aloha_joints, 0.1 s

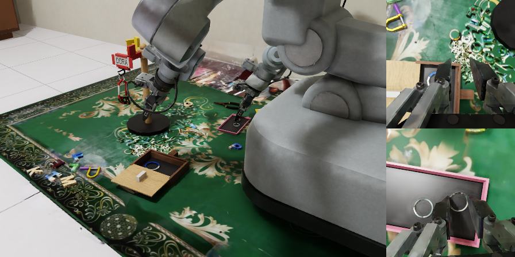R joints -52 38 -47 95 65 -12 31, 279 -203 14, 40 14 -90, 34 -94 0, 23. L joints 58 -31 25 -115 -90 7 -51, 369 228 171, 53 -3 -85, 15 -98 13, 23. Camera -365 993 696, 51 -71 -48, -81 -58 -1
[1.006, -0.533, 0.430, -2.012, -1.566, 0.117, -0.881, 0.23, -0.900, 0.666, -0.826, 1.649, 1.143, -0.212, 0.541, 0.23]

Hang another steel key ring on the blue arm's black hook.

[1.021, -0.605, 0.431, -1.971, -1.597, 0.085, -0.967, 0.21, -0.900, 0.666, -0.826, 1.649, 1.143, -0.212, 0.541, 0.00]
